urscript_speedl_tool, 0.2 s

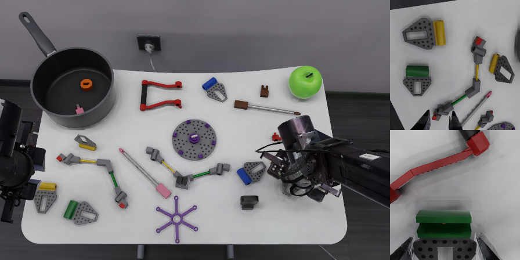R 235 805 255, 11 98 18, 86 0 -51, 51. L -285 687 222, 4 98 21, 14 -21 97, 15. Camera 841, 1 91 42, 100 -2 0

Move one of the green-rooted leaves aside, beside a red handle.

speedl(in_tool([-0.007, 0.003, 0.018, -0.03, 0.01, 0.03]), a=5) # right
rq_move(226) # right
speedl(in_tool([0.000, 0.000, 0.000, 0.00, 0.00, 0.00]), a=5) # left
rq_move(207) # left
